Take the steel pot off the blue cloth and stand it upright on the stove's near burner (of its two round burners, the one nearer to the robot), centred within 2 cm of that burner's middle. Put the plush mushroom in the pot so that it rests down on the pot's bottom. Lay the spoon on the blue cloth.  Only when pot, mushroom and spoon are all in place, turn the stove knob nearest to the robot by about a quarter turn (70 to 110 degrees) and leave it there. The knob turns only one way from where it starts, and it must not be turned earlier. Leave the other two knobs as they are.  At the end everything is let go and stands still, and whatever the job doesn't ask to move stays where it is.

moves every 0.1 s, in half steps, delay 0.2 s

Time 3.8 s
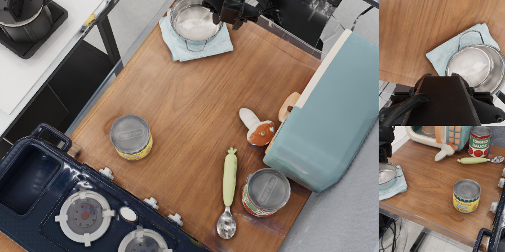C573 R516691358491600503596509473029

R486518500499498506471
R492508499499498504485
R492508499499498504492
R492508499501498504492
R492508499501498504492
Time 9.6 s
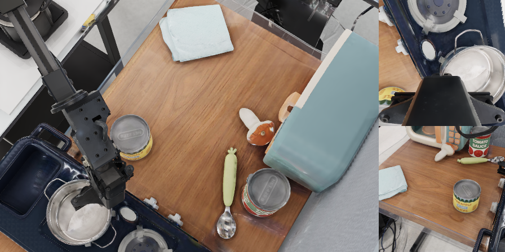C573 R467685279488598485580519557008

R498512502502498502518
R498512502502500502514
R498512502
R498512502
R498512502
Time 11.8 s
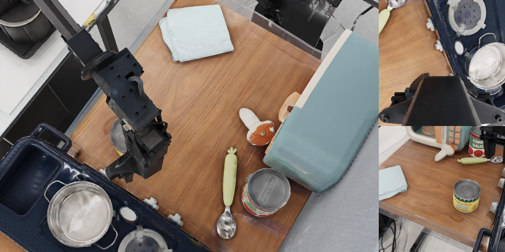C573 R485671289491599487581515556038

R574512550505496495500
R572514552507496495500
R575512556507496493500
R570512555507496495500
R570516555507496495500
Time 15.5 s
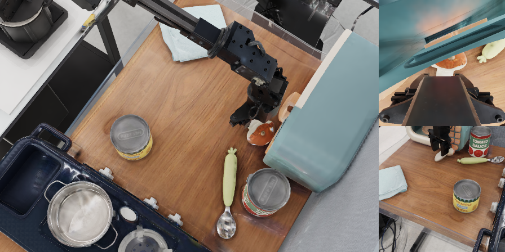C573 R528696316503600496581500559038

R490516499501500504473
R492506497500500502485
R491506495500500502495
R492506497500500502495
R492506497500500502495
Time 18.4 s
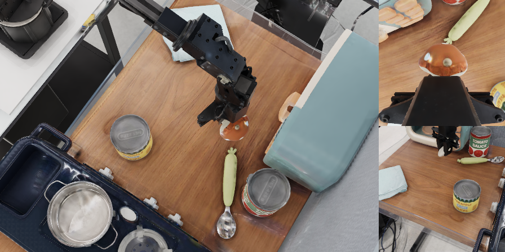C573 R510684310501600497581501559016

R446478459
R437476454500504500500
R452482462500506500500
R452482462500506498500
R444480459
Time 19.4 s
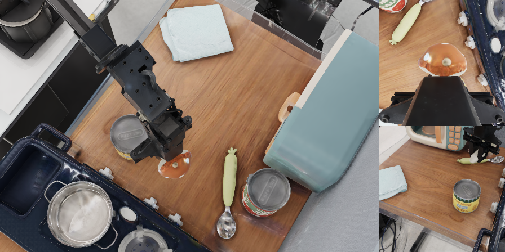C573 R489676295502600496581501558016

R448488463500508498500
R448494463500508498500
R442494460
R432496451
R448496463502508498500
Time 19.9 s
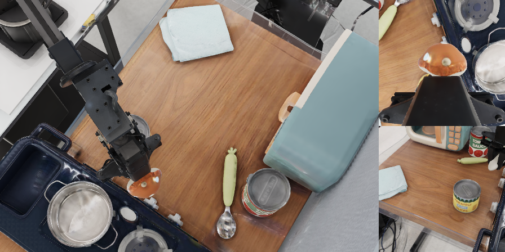C573 R477674287502600496581501558016

R448502463500508498500
R443508456
R436510448
R452506458498506498500
R462524471
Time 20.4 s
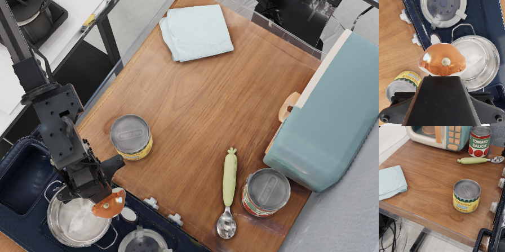C573 R464674279502600497582500557016

R471534480
R473538484502502500500
R480528489
R489530493
R495528495
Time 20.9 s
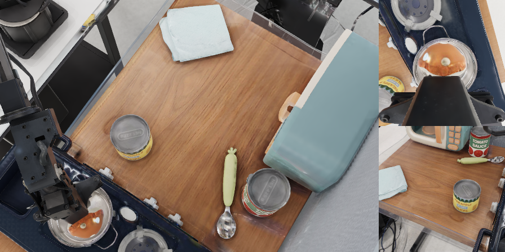C573 R458678275502600497583501556016

R495528497
R496524499
R495522497
R495522497
R495522497
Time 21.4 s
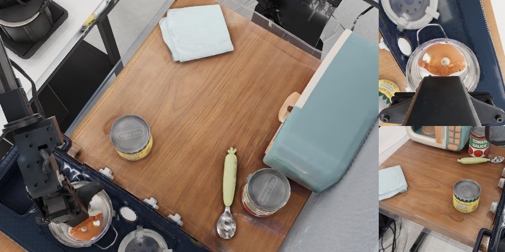C573 R458683274502600496583501556015

R496520499
R497514496502500498517
R497508496500500498517
R495508497500500498510
R495506497
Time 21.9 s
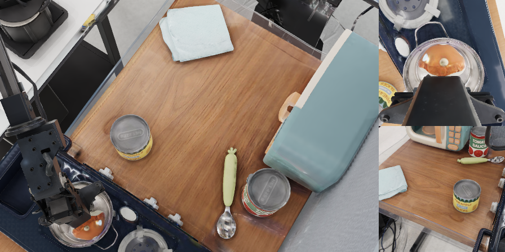C573 R458685274502600497583500556031

R495504497
R496504499
R498504498
hold
hold
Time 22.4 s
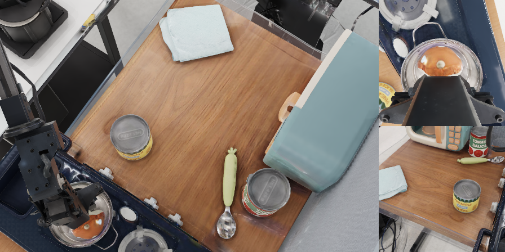C573 R458686274503600497583500556031

hold
hold
R497470505
R493440507498500498500
R494426515498502500500
R499410518494506501500
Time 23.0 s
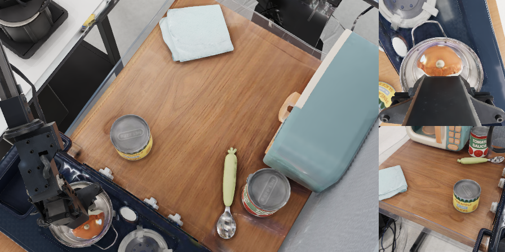C573 R457684275502600499583499556031

R528430524494510501500
R554452527496514501500
R551470521496506501500
R559484520496504501507
R566494521498512500507
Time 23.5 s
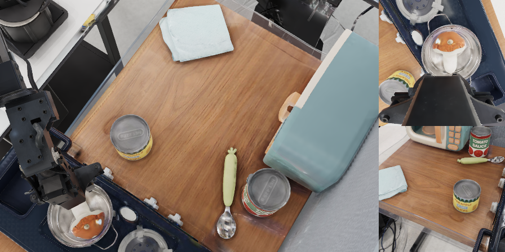C573 R462672281503600499588498547031

R576500524498512502500
R553498517
R553502515498504502500
R565506517500514502500
R576508522500514502500
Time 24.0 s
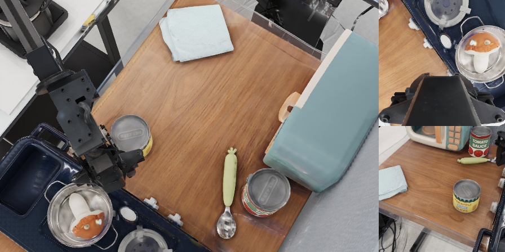C573 R475672285503600498594498534037

R582514523500512502500
R580518521498514502500
R578520521498514502500
R575524518500512502500
R577528517500514502500
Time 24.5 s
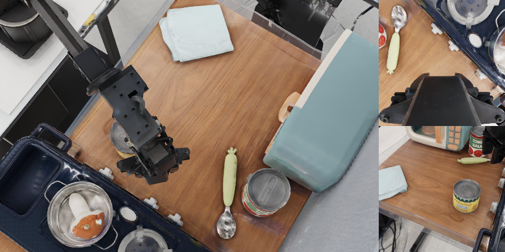C573 R492676289503600498599497517037

R575532518501514504500
R571534516499512504500
R563534515498510502500
R553530515498506502500
R544522512500506502500
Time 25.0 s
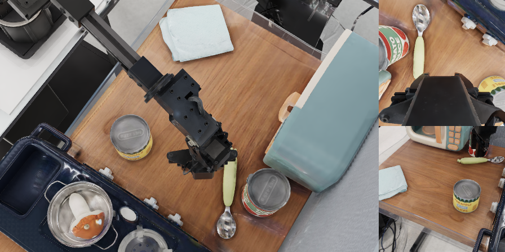C573 R508684292502600499600498501037

R531512508
R523514505498502502500
R521512505
R519510505
R517508506498500500500
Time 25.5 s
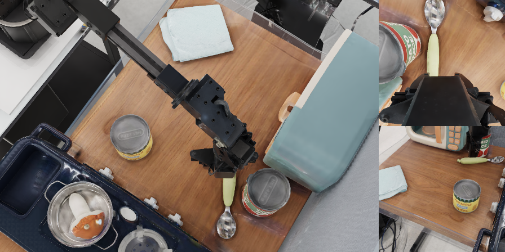C573 R514689293502600499600498497037

R517506504
R516506502496502499500
R516506502
R515504504
R512498500
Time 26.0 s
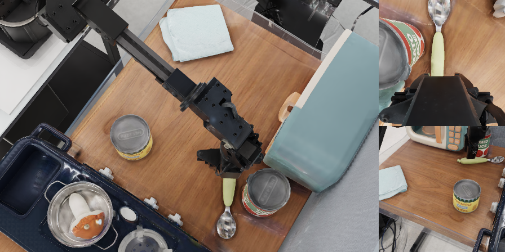C573 R516691293501600500600499495037

R508496501
R508494501
R506494499
R506494499
R506494499
R504496501
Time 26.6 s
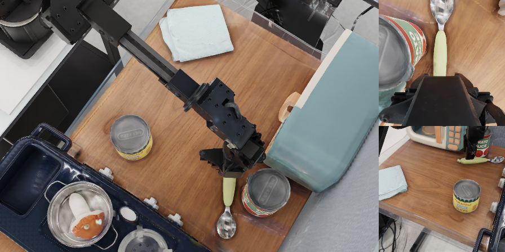C573 R517692294501600499600499495037

hold
hold
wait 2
R498520500
R496544503502500502500
R496550503
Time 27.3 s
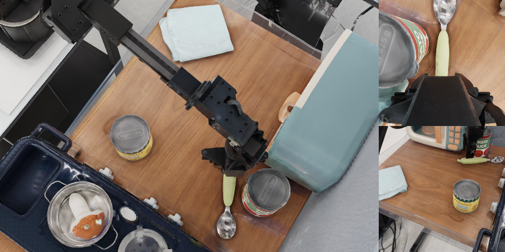C573 R519692293503600497600497496037

R492554503
R493536505503500504472
R491528507503500506472
R494510501501500504483
R496506503502500502490
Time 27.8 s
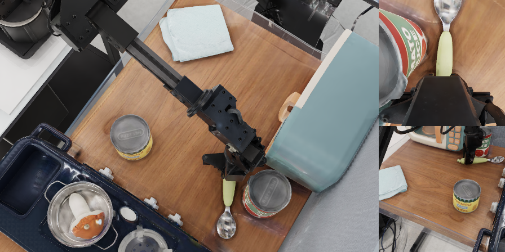C573 R518700293502600498600498496020

R496506503502500502490
R496504503502500502490
R490472503
R486440504
R479430509
R478420505
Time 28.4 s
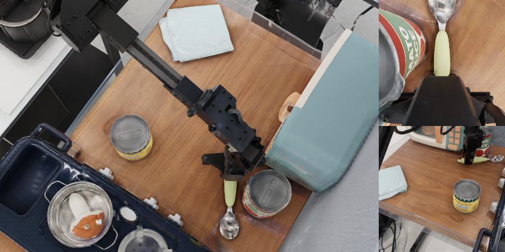C573 R517698294499600500600501496020

R484448502
R494476499
R496492499
R496496501
R496496501
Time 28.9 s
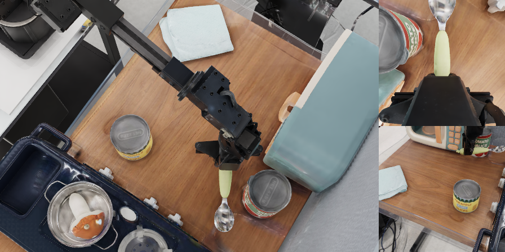C573 R515688295501600498600499496020

R496496499
R498496500
hold
R500496498
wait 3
R504502528500506498490
R508502553500512498490
R506498574500514498490
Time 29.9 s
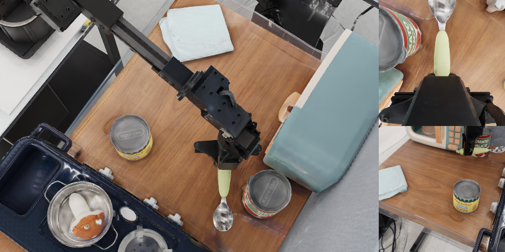C573 R514688296499600499600501494020

R508494584499514496490
R508492584500514498490
R508488582498516498490
R506488582497516496490
R503488580499516496490
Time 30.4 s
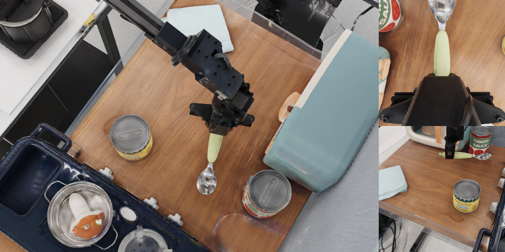C573 R512688313499600500597501475020

R504490582499516496490
R502496583499518496490
R502500583500516498490
R502502583500516498490
R500508585502518498490
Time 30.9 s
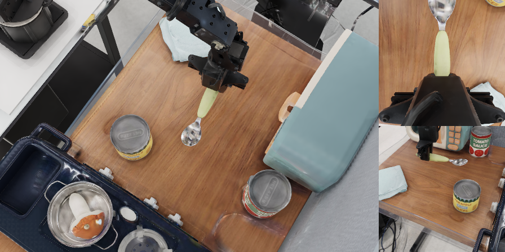C573 R511687330499600499590500456020

R498510585502516498490
R500512585502516498490
R498516585502514498490
R498516585502514498490
R499520575502510500490
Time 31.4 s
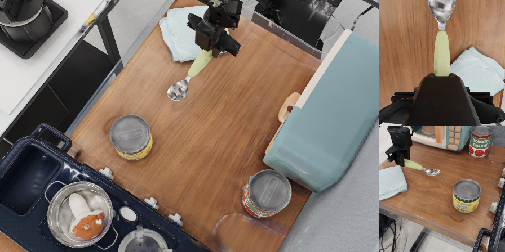C573 R509689347500600498579499439020

R497520565502504500490
R495520553502502500490
R496518545502502502490
R497516537
R498514531500502500490
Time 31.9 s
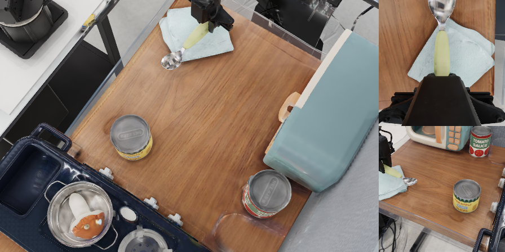C573 R509692360500600499575499434020

R499516524
R499520518
R498522514
R498522514
R498520514
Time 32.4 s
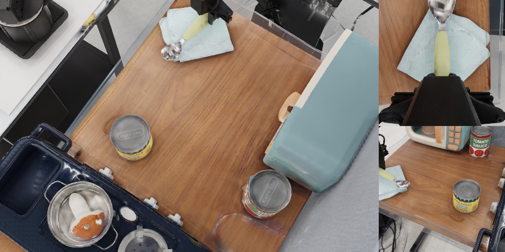C573 R509694363501600499574498433020

R500514512500498502514
R497510508500500502512
R499508506502500500508
R499506508
R499508508
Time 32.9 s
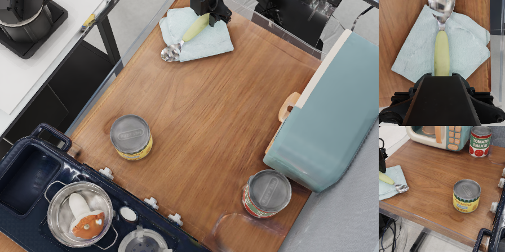C573 R508696364501600499574499433030

R499506508
R499504506
R501504504
R500504502
hold
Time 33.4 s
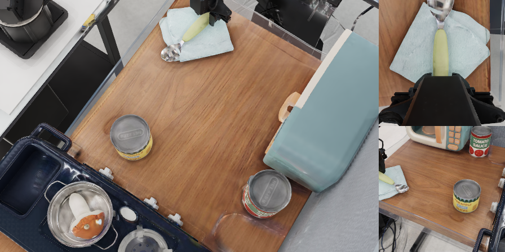C573 R508696365501600499574499433030

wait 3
R502470498498500500500
R507438495497498496500
R493430467
R483424440499500496500
R479438426502502502505
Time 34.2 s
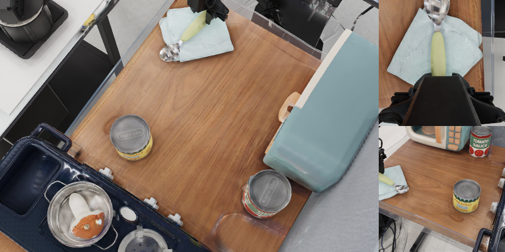C573 R507691365499600499575500434030

R480456418505504505505
R480466418507504509500
R488474443505504503500
R490480443505504503500
R480484432508500511500
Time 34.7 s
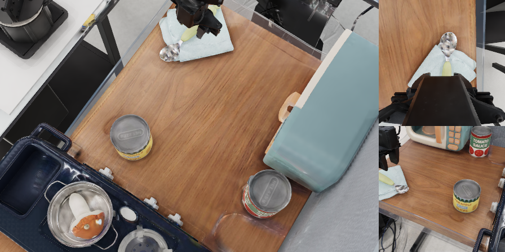C573 R501682349491600504577509437035

R476486419508502515500
R485488437505506509500
R483492438506504511500
R476490431506498515500
R472490419506500515500
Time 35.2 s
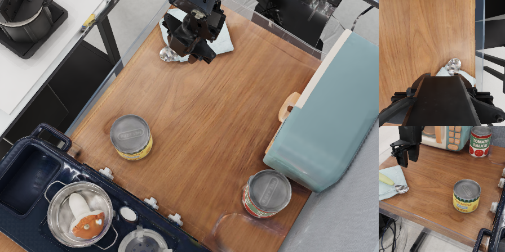C573 R497679337482598510577521440035

R479494434504502512500
R478494432504502514500
R473492425506498517500
R470492417506498517500
R475496437504502512500
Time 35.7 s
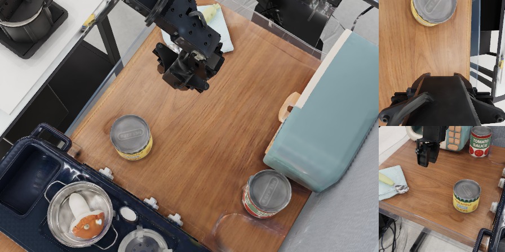C573 R491678322468593517576536445035

R475496439504502512500
R470492430508498517500
R466492420509500519500
R473498441504502514500
R470504442504502514500
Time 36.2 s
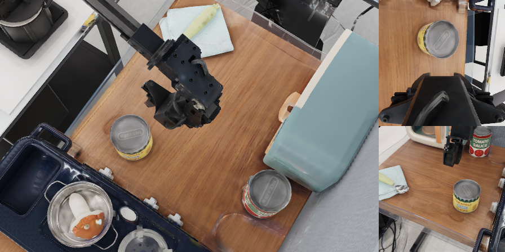C573 R486677309457588522573548451035

R462502435506498515500
R457504427506498517500
R451526440508500517500
R456540458506502515500
R461540469506500513500
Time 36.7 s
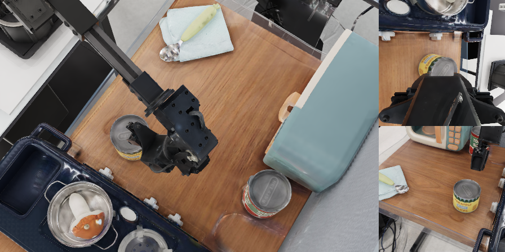C573 R479679296447580526568559456035

R468530476503500510500
R479516481
R482514486501500504500
R482516490
R485516492499498504500
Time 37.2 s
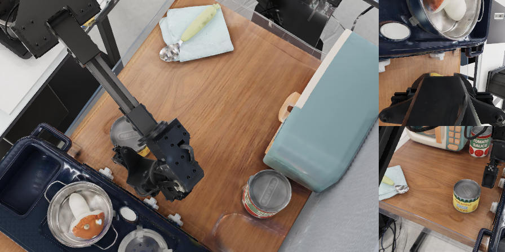C573 R473686293441575530563566460035

R485514492501500506500
R485514494
R485514494501500504500
R485512494
R485510494501498504500
